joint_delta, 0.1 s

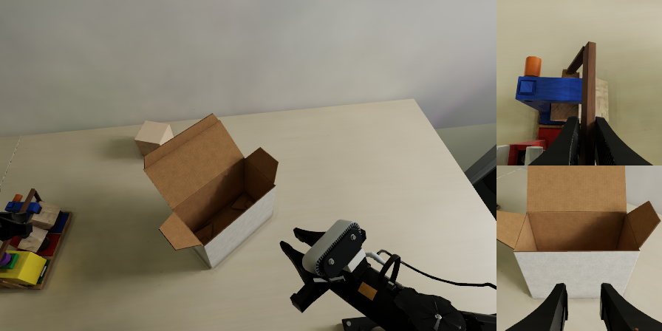R joints 74 41 -19 -64 34 80, 166 -127 248, 70 55 -46, 61 -79 -1, 29. L joints 42 92 -42 -60 29 98, 317 455 135, 62 -2 -78, -10 -99 -6, 12. Camera 4 -34 723, 57 -5 -82, -9 -100 0

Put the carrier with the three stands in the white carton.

R500500500500500500501 L535525476453540562498
